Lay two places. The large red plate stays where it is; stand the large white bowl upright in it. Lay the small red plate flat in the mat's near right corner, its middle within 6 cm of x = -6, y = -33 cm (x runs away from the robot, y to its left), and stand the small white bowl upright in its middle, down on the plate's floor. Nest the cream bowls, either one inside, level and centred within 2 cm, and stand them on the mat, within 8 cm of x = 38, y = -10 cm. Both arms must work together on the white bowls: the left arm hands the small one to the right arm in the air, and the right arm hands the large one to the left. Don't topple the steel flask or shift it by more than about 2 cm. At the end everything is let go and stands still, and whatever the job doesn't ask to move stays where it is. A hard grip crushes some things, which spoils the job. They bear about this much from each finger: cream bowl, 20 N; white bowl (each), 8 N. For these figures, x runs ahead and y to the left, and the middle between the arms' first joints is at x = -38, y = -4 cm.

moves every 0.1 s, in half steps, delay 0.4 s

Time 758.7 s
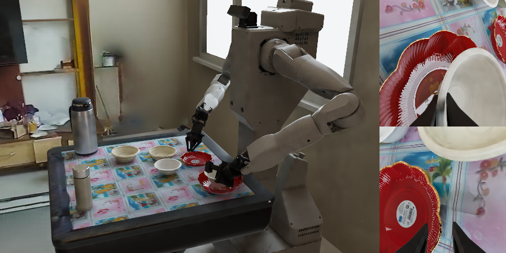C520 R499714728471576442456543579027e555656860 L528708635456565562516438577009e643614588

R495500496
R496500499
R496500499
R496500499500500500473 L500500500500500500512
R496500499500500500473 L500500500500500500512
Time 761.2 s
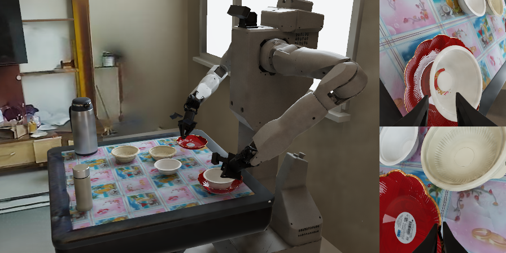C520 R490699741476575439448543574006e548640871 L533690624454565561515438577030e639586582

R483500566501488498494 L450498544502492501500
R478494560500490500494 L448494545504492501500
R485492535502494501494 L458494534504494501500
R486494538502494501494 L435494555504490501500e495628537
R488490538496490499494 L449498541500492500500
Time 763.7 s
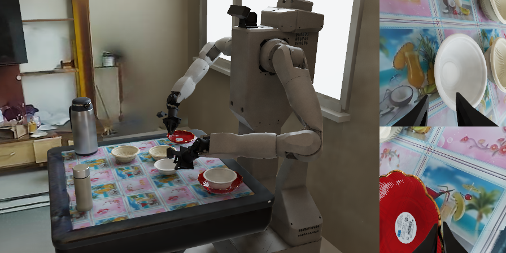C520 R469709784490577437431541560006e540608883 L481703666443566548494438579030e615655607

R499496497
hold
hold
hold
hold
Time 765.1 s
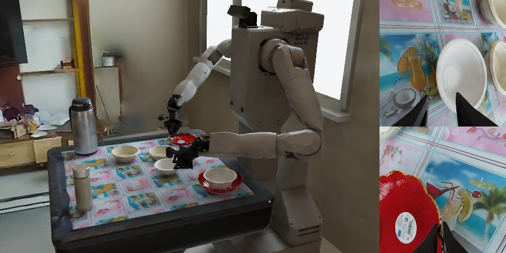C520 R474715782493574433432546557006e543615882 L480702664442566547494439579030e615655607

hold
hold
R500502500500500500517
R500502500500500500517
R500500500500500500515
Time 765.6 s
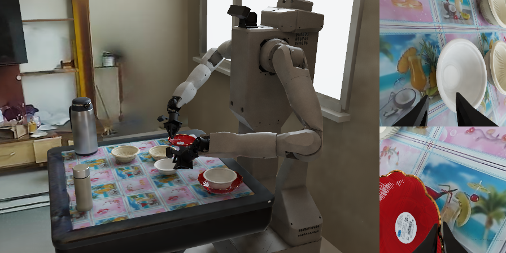C520 R473716782493573432432546557006e544618882 L481702664442566547494439579030e615655607

hold
hold
hold
hold
R502488511
R503476522
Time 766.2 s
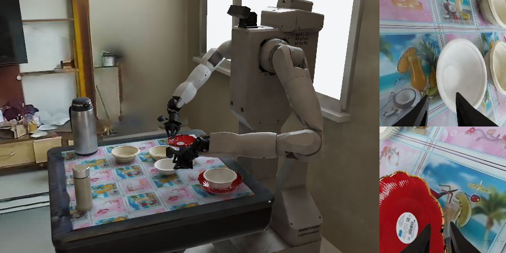C520 R473716782493573432432546557021e543615882 L481702664442566547494439579030e615655607

R504468536
R506476532
R509482529
R508480524
R500482513501500498513
R485484505503500499513
R471486485500504500509
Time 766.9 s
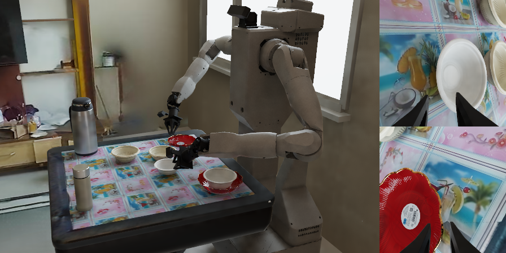C520 R472709788492573432432546557021e538603884 L481702664442566547494439579030e615655607

R465492475500506500500
R463492472497506501500
R456492467496508501500
R450490463497508501500
R417482442497514503500
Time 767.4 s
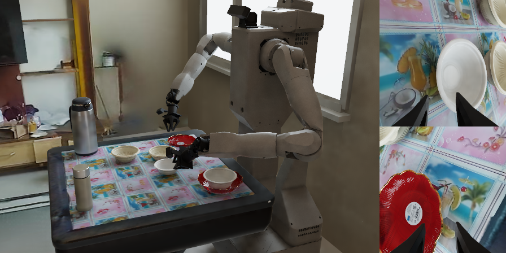C520 R469706788493574433433546558033e536601883 L481702664442566547494439579030e615655607

R396478422496516501500
R376476409496520501500e472646418
R353472394498522499500e447648398
R336468377496524499500e425646377
R320464361496526499500e405642357
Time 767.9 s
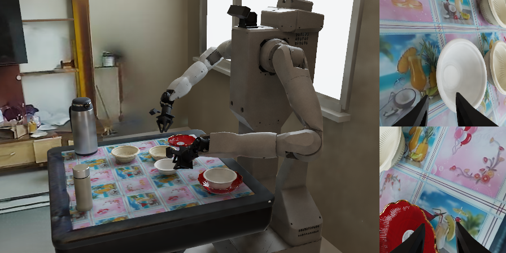C520 R458705780489573433438547562033e540620879 L480702664442566547494439579030e615655607

R302458346496528499500e384636337
R289454331496530499500e366628318
R284454320496528499500e353616305
R279456310495528496500e343600293
R304470319497524497500e349576310
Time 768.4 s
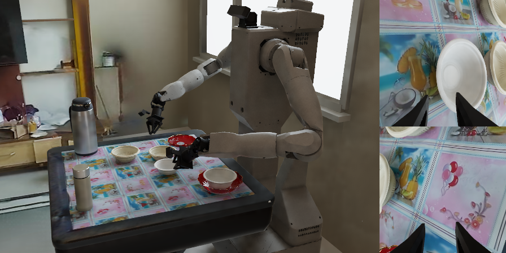C520 R442704771482574435445547569033e536637869 L480702664442566547494439579030e615655607

R330482328496518499500e358556328
R361482350496514499500e378540354
R390480375498510499500e400526381
R414478401498506499500e422516408
R440476430e446508436
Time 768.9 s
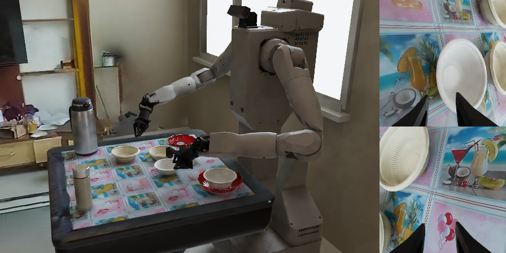C520 R423704757475573437454549574033e524648853 L480702664442566547494439579030e615655607

R466480460e470502466
R488488485
R497502508
R501508509
R502506505
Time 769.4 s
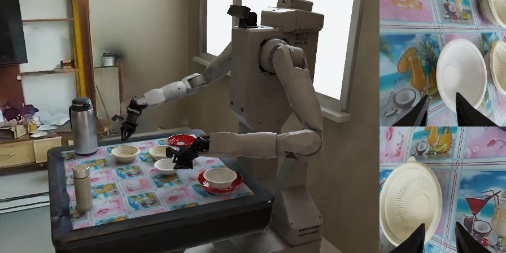C520 R409700740473572436456550575033e513652839 L480702664442566547494439579030e615655607

R503504503
R501504503
hold
hold
hold
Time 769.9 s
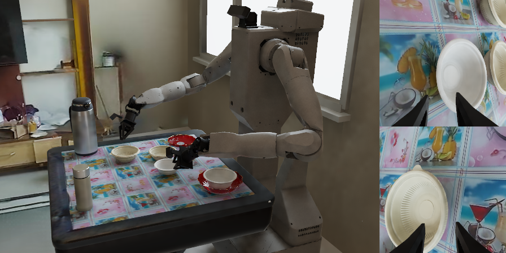C520 R408700741473572436457550575033e512652838 L480702664442566547494439579030e615655607

R496512492
R493524483
R489534473e478494479
R488536457498500499500e470494472
R477520462
R471508468
R484510475
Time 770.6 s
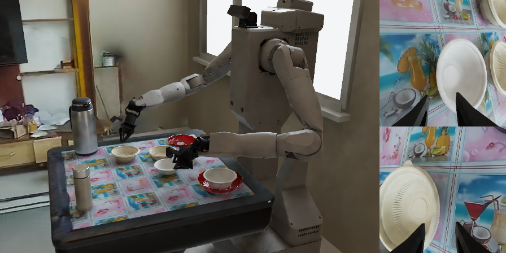C520 R409708740474574438458549576033e511652836 L480702664442566547494439579030e615655607

R493510483e482488491
R496502488e483484500
R494496498
R481484506
R487488502
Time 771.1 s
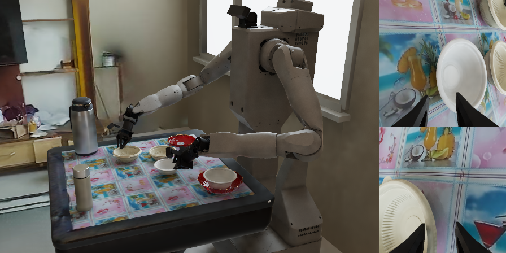C520 R406713733474573437458550576033e506652831 L480702664442566547494439579030e615655607

R494494498499500502474
R498498499500500500474
R498498499500500500485
hold
hold
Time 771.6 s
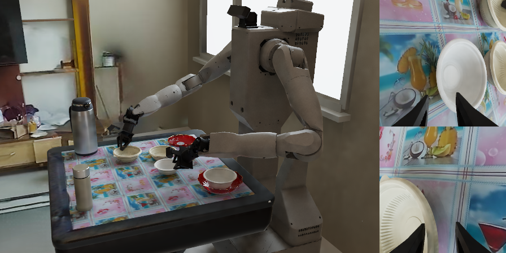C520 R406713733474573437458550576023e505651831 L480702664442566547494439579030e615655607

hold
R500488500
R500476500
R496460482
R495452462498502499500
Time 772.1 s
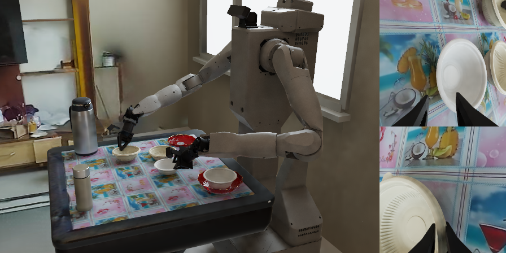C520 R406713733474573437458550575011e505650831 L480702664442566547494439579030e615655607

R487464419497506501500e471498458
R487478376497506501500e464508423
R487486357497506503500
R486482355495506502500
R493490395
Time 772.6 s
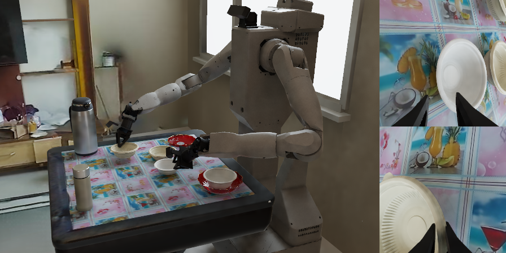C520 R403706729472574439461549578010e503650826 L480702664442566547494439579030e615655607

R495494432498502499500
R495496473
R494502498e494494500
Re495492507
R497498503
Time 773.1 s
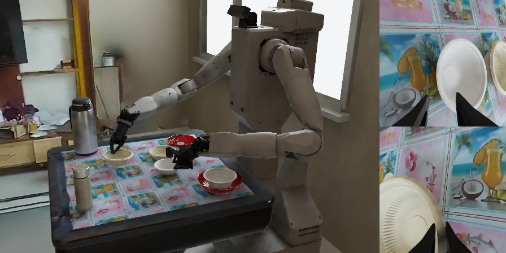C520 R402704700469573439462550578010e497653809 L480702664442566547494439579030e615655607

hold
hold
hold
hold
R499512497502500501500
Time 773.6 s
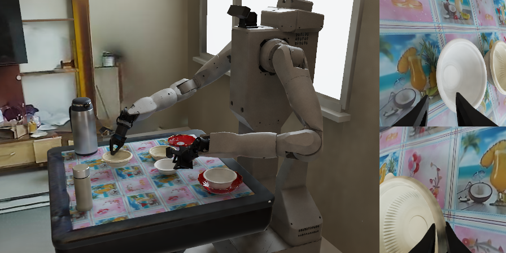C520 R401705700469573440463549579010e496652807 L480702664442566547494439579030e615655607

R498528495506500500500
R498536495507500498500
R502536488
R503526491
R502516494
R501506498e492490504
Re492490505
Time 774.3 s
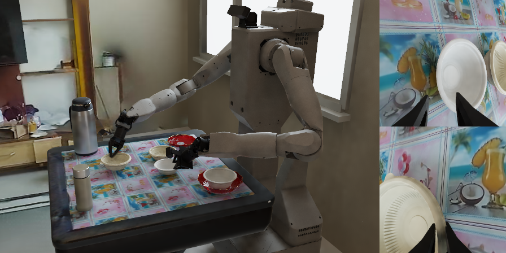C520 R400710700468575442464547581010e496652806 L480702664442566547494439579030e615655607

hold
R496498505
R499500502500500500520
R502502501500500500520
R502502501500500500514
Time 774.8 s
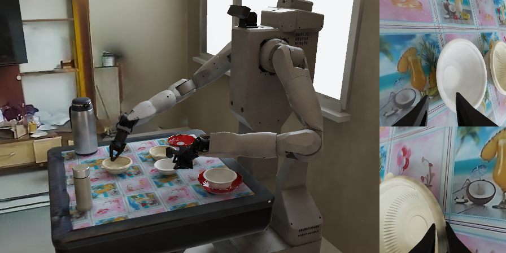C520 R401712699469575442464548580010e495652804 L480702664442566547494439579030e615655607

hold
hold
hold
hold
R505488510
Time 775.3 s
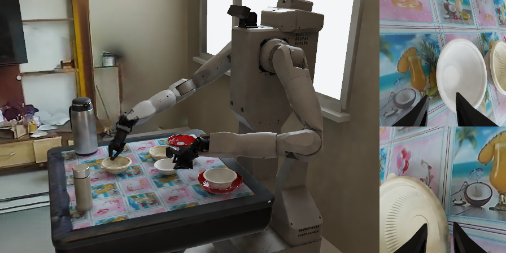C520 R400712699468575442464547580028e495652805 L480702664442566547494439579030e615655607

R512474521
R518458534
R520454545
R529468544500500500506
R533482539500500500506
R566494552501498498500e527486584
R596500569501496498500e544482609
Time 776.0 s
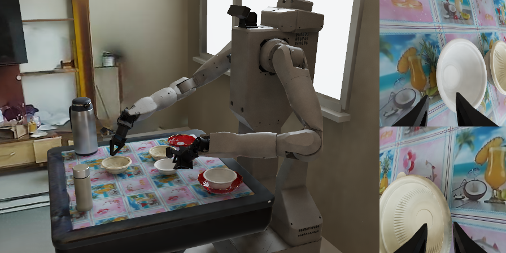C520 R402703704468574442464547580028e496650813 L480702664442566547494439579030e615655607

R615498588500494500500e560478630
R617502601500496500500e572474632
R620504603501496498500e575466629
R627500597501494498500e575456623
R624498591500494500500e573444616
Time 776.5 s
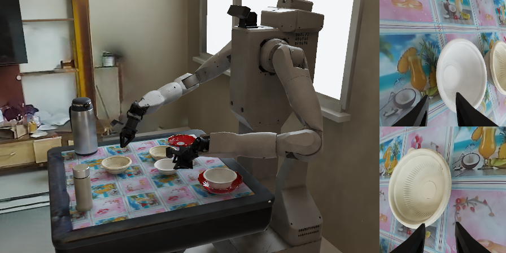C520 R418699715469574440461548578033e503647832 L480702664442566547494439579030e615655607

R585502565e550456580
R581502563501498498500e546450572
R555502541
R564496540498496499500
R572508554
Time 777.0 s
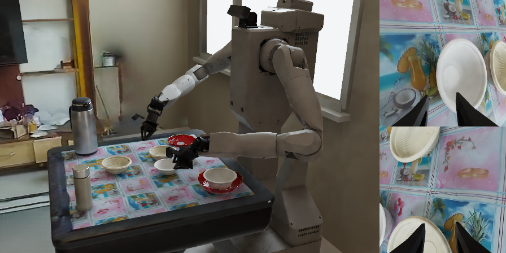C520 R443699735472574438458548577033e518639856 L480702664442566547494439579030e615655607

R556516527500496500500
R519534505
R497524486
R499502485
R500496494
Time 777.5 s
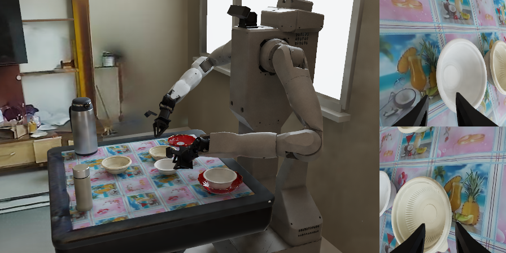C520 R458698745473573437457549576033e525630867 L480702664442566547494439579030e615655607

hold
hold
hold
R494510494
R490520486499500497500
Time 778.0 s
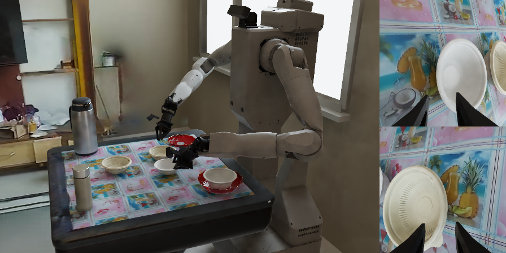C520 R458702743473573437457549576033e526632867 L480702664442566547494439579030e615655607

R485532476
R489538464
R491536465
R493528468
R495518479
R497512486
R500506494
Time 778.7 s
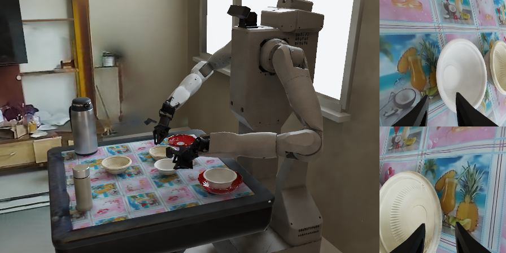C520 R455709739473573437458550576033e525637863 L480702664442566547494439579030e615655607

hold
hold
hold
R501500498500500500475
R503500499500500500475
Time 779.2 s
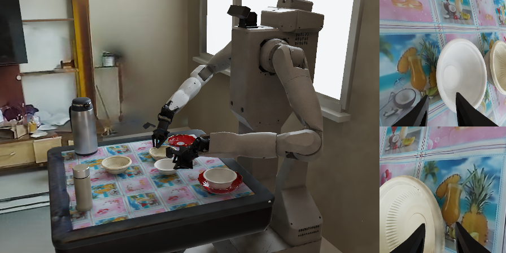C520 R453711736473573437458550576033e524642859 L480702664442566547494439579030e615655607

R503500499500500500485
hold
hold
hold
R500488500
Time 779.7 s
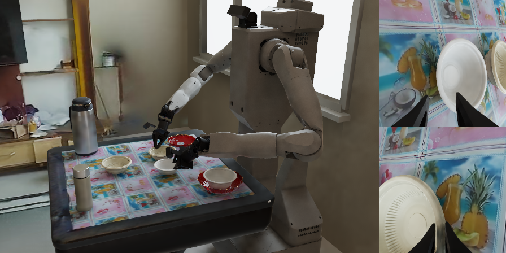C520 R454711736473573437458550576010e524642859 L480702664442566547494439579030e615655607

R500474500
R500446500
R495422502
R472412490
R453416477e481506482
R420438450499504502500e465540443
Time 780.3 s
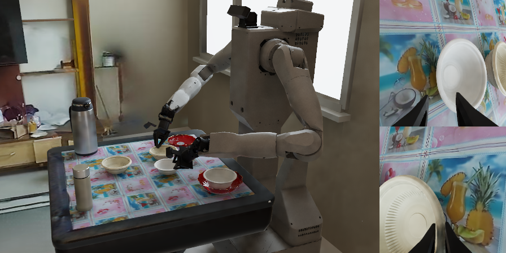C520 R455708735474573437458550576010e523641859 L480702664442566547494439579030e615655607

R403458427496506501500
R391470414
R385462412497504501500
R379458416499506502500
R384456414497506501500
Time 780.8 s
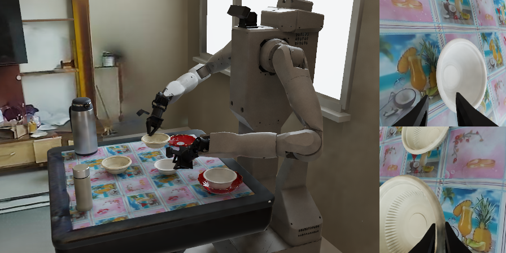C520 R441692729472573438459549577010e516642852 L480702664442566547494439579030e615655607

R389462418
R392468421497504501500
R414490437
R435510449497504501500e459482436
R470540472e478488467
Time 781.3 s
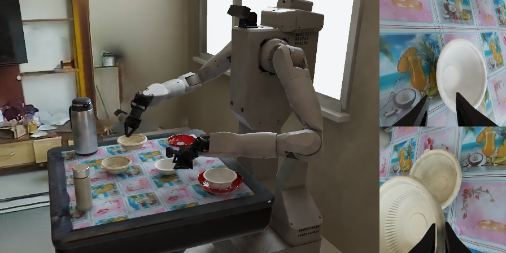C520 R414685710469573439463549579010e502649828 L480702664442566547494439579030e615655607

R482564498
R491552507
R496540505
R500520500
R501504496e496494501
